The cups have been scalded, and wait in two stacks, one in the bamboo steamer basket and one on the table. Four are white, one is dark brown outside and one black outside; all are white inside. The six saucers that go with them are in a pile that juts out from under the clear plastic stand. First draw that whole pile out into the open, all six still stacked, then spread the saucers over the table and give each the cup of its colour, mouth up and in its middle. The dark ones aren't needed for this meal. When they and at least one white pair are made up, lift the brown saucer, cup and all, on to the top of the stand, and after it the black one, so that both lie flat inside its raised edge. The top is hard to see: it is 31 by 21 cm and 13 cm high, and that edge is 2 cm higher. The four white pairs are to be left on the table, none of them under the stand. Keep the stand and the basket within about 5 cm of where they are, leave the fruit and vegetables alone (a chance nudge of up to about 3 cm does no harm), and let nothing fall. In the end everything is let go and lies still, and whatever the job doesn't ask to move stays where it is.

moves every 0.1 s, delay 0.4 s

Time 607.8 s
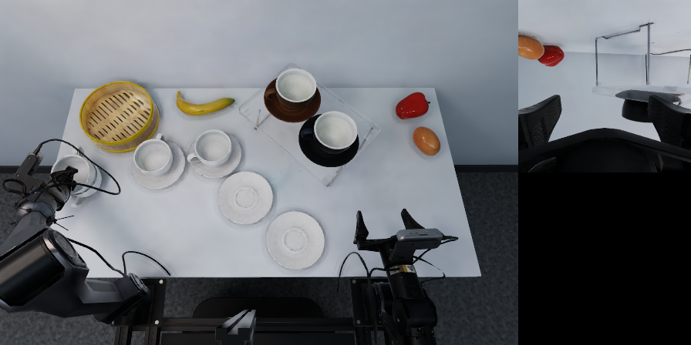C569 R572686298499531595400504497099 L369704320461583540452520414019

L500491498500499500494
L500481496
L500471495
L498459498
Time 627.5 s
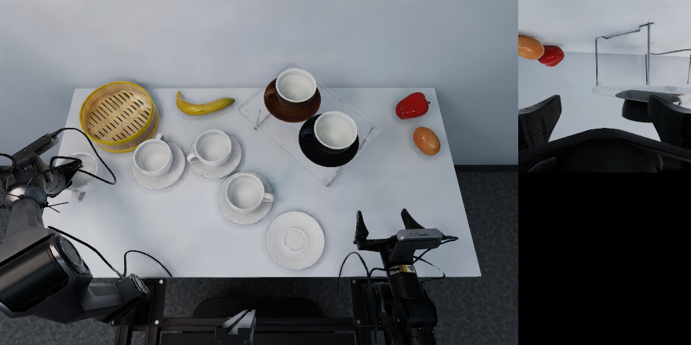C569 R572686298499531595400504497099 L378694319471592527425496434007

L536504493498512499494
L535504493498512499494
L539503493498514499494
L543502492498516499494
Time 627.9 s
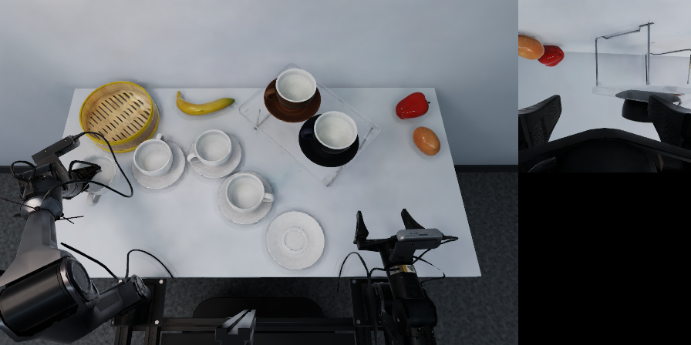C569 R572686298499531595400504497099 L390693318474592531417496444007

L545502491498518499494
L546503491498519499494
L540503491498516499494
L541503491497517499494
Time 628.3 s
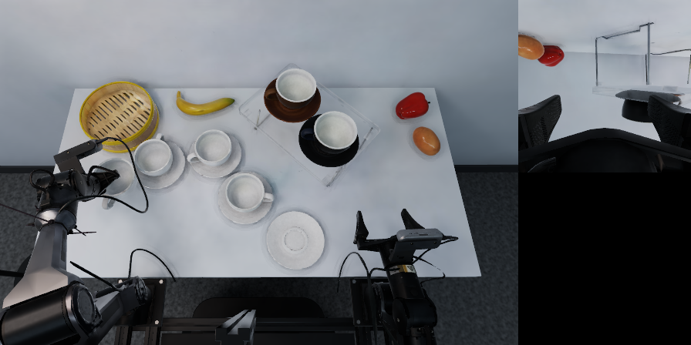C569 R572686298499531595400504497099 L401692317479591535410496456007

L543503491497519499494
L535504492497516499494
L536504491498517499494
L540503490498519499494
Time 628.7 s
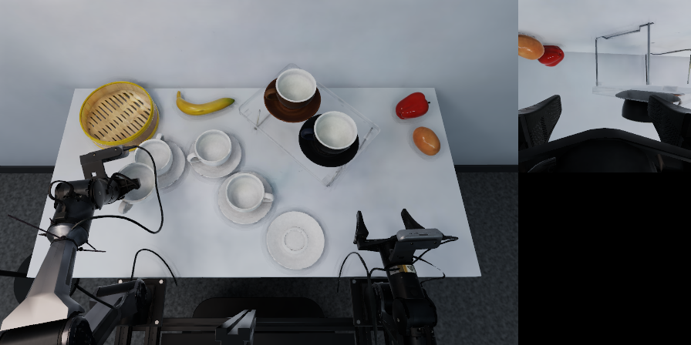C569 R572686298499531595400504497099 L414691315486591538403496475007

L533503491498515499494
L534503490497516499494
L539503490497518499494
L532504491497516499494
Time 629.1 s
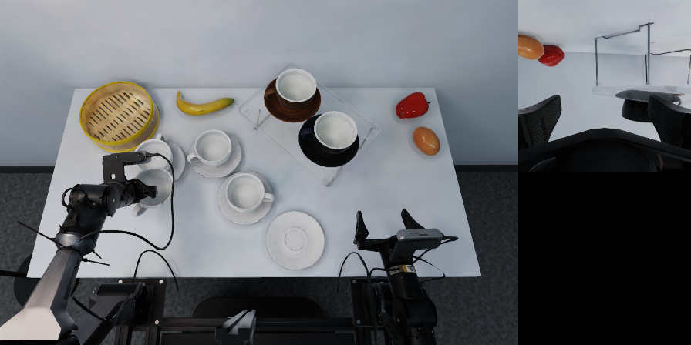C569 R572686298499531595400504497099 L426690313494591540400496494007

L534502492498516499494
L538500492498519499494
L533500493498516499494
L535500493498516499494
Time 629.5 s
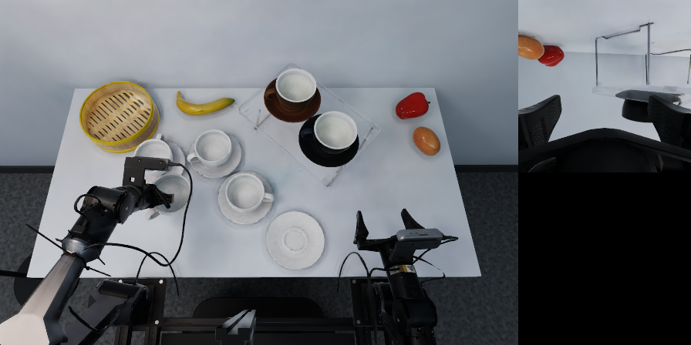C569 R572686298499531595400504497099 L437690311501592540401496513007

L539501492498518499494
L535502493498515500494
L537503493497516500494
L540503493497517500494
